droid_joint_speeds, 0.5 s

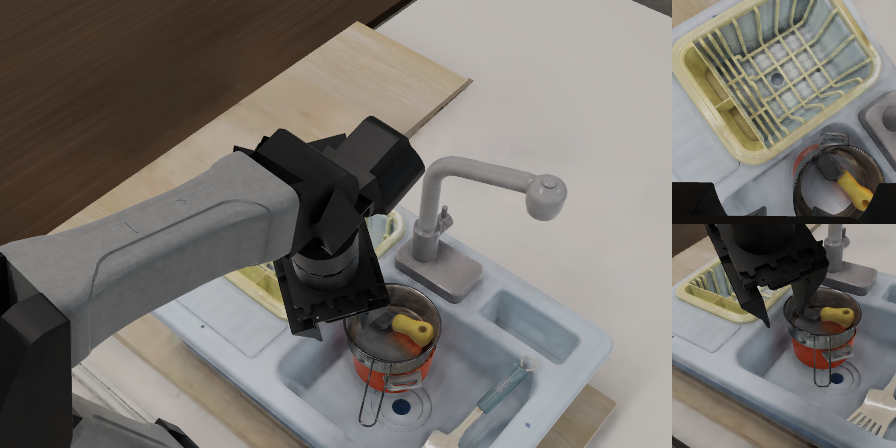R joints -2 68 53 -57 -15 -56, 227 1 126, 32 25 -92, 81 -57 13, 40. Camera -127 -309 812, 49 44 -75, 67 -75 0

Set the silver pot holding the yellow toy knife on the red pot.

[-0.01, -0.07, 0.31, -0.39, 0.00, 0.00, 0.00]
